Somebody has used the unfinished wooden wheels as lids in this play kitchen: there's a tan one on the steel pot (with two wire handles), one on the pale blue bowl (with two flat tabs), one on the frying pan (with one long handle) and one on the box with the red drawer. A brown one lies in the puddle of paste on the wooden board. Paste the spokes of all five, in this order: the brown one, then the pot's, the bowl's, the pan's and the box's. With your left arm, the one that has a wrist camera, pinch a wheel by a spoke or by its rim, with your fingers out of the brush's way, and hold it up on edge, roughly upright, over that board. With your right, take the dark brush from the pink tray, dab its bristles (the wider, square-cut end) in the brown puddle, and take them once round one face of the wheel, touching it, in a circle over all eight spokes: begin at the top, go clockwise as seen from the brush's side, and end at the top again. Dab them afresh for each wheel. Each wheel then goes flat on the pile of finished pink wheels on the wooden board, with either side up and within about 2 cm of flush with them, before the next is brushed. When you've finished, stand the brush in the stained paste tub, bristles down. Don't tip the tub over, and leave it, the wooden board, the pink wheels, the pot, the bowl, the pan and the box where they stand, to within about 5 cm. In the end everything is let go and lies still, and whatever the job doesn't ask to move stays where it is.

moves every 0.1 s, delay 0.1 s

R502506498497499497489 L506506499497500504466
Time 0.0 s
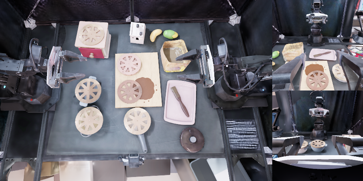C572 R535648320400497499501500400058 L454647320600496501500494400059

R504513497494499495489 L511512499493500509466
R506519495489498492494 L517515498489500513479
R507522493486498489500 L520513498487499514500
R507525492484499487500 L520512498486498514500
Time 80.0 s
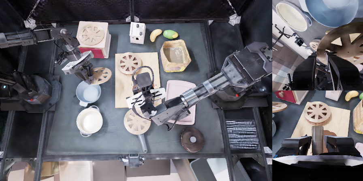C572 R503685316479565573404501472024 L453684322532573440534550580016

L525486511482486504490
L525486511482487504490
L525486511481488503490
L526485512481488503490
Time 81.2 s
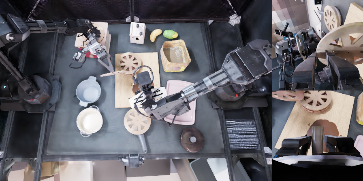C572 R507697315483579559405503468024 L477678330547528416497595530016

R511525501482502498490 L536482518480494500490
R508517501488502499490 L527483514486496499490
R505515500492501499490 L522484511490498497490
R504514500495501499490 L520485509493499496490
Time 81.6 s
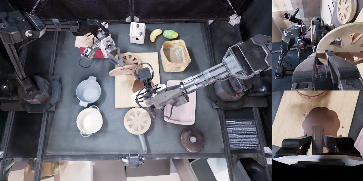C572 R509705315486588546405501469024 L486676335551513415495599512016

R504514501496501499490 L519485508494499496490
R504514502497501498490 L517485506495499497490
R504514502498501498490 L514486505496499497490
R505514502498501498490 L512485505496500496490
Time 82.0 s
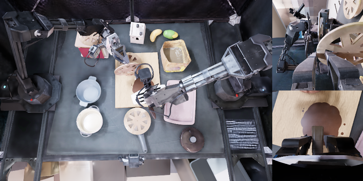C572 R509708315486590542405499470024 L492675338552507415496600505016

R504512502 L511486505497500497490
R504511502498501498490 L510486504497500497490
R504511502 L510485504497499497490
R504511502 L509486503498499497490
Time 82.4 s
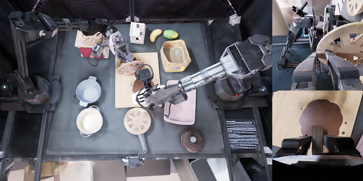C572 R509711315487591540404499471024 L494675339552503415497600501016

R504508503 L506486502499500497490
R504506502 L504487501
R504505502 L503487501
R503505502 L502487501
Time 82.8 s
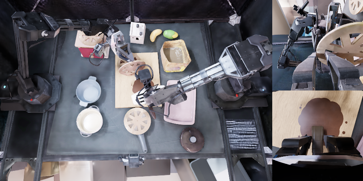C572 R510711315487591540404500470024 L496675339552502414497600501016

R503505502 L502486502500499497490
R503505502 L502487502
R503503502 L501488501
R502502501 L500490500
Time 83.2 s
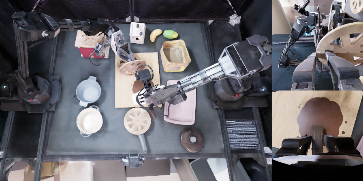C572 R510713315488591540404501471024 L496674340552501415498600500016

L500492500
L500495500
L500497500
hold
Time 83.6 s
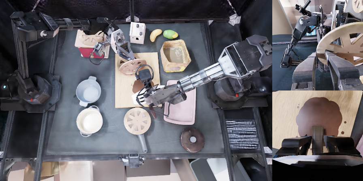C572 R510713315488591540404501471024 L496672340552501415499600501016

hold
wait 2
R500502500
R500504500
R499504500
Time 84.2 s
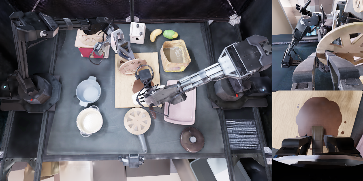C572 R511713315489591540404501471024 L496672340552501415500600501016

R499504500
R499504500
R500504501
R500503501
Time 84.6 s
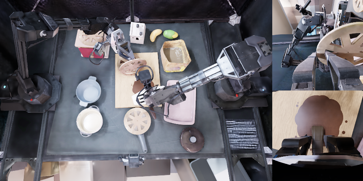C572 R511715315489591540404501471024 L496672340552501415500600501016

R500503501
R500504501
R499503501
R500500500
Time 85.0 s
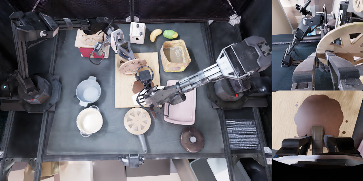C572 R511715315488591540404501471024 L496672340552501415500600501016

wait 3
R497478501505497503490
R494457503509494505490
R488442503515492507490
R482437502518491507490
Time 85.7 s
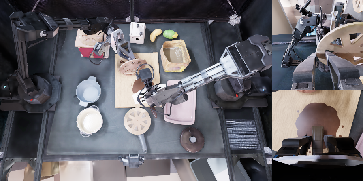C572 R509704318483584551406502466024 L496672340552501415500600501016

R479436503520492508490
R478434505520494508490
R478436515517498509490
R478440524513501509490
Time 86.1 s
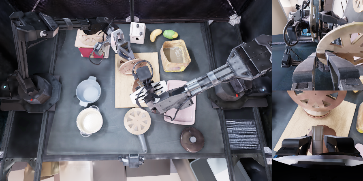C572 R504688321475571566408504461024 L496672340552501415500600501016

R484458518507501507490
R492475511503501505490
R495485503501500504490
R496487500500500503490
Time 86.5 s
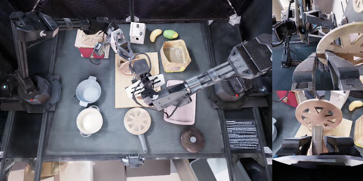C572 R501680326474566571407503463024 L496672340552501415500600501016

R496488499500500503490
R497488499499500503490
R498491499
R498494499
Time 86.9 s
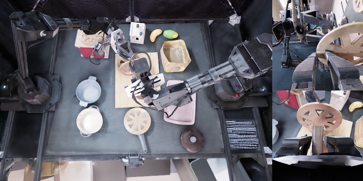C572 R500678325473566570407501463024 L496672340552501415500600501016

R499498499
hold
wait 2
R499500503
R497500505500501500490
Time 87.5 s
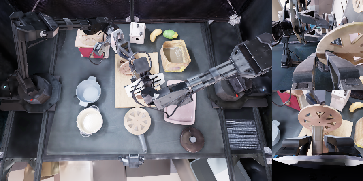C572 R500677325472566570407500463024 L496672340552501415500600501016

R498500505
R498501508500502500490
R497503509500503500490
R497503507
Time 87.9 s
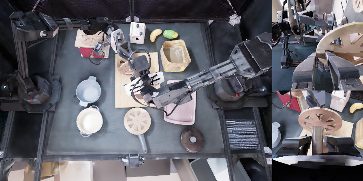C572 R499676327472566570407499464024 L496672340552501415499600501016

R498505508
R498506508501503499490
R498507507
R497507508
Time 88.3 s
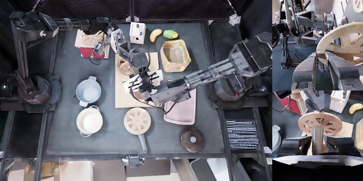C572 R498676329473565571406499466024 L496672340552501415499600501016

R497507509500503499490
R498506508
R498506508
R497507508500502499490
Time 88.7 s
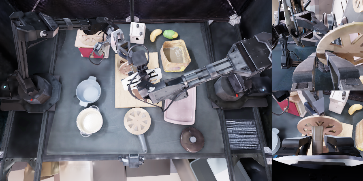C572 R498675331474565571405498468024 L496672340552501415499600501016

R498507507
R499507505
R499507502
R499507501
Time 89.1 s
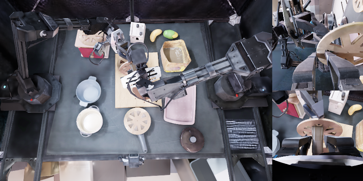C572 R497675332475565571405497469024 L496672340552501415499600501016

R499507501
R500507502
R500505502
R500504501
R500502501
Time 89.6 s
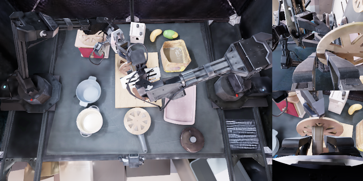C572 R497677332476566571405499469024 L496672340552501415499600501016

hold
hold
hold
R500500502
R500500502
R500500502
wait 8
R501500498
R502500496
R502500495
R502500496501499500490
R501500496
R501500497
R500500498
R500500499500500500490
hold
hold
hold
hold
hold
hold
R501500497
R501500495500499500490
R501500495
R501500495
R501500496
R501500496
R500500498
R500500500
hold
hold
hold
hold
R503499501
R506499501500501500490
R510499502500501499490
